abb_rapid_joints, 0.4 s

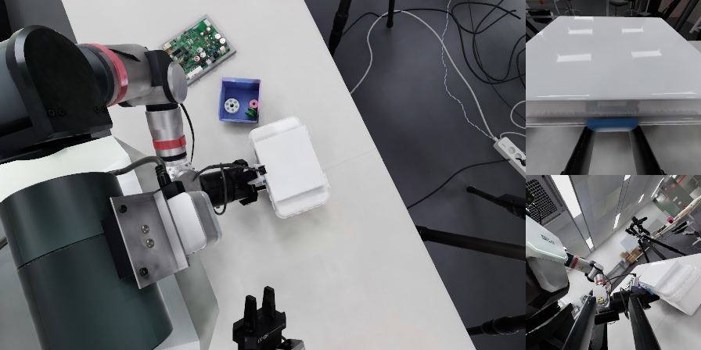R joints 16 -47 27 -90 14 -77 -19, 115 -157 261, 40 88 25, 70 -11 -71, 42. L joints -39 28 -102 -93 -42 84 -30, 224 92 63, 82 -6 -57, -7 -100 0, 43. Camera 182 -23 918, 6 14 -99, 91 -40 0
T_ROB_R: MoveAbsJ [16.2,-47.1,26.6,-89.6,13.9,-76.7,-18.6], vmax, fine, tool0;
T_ROB_R: g_MoveTo 41.8;
T_ROB_L: MoveAbsJ [-39.3,27.9,-101.7,-92.7,-42.5,83.9,-29.8], vmax, fine, tool0;
T_ROB_L: g_MoveTo 42.8;

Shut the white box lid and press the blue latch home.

T_ROB_R: g_MoveTo 42.4;
T_ROB_L: MoveAbsJ [-37.9,26.1,-102.5,-88.2,-46.8,85.0,-32.6], vmax, fine, tool0;
T_ROB_L: g_MoveTo 57.7;
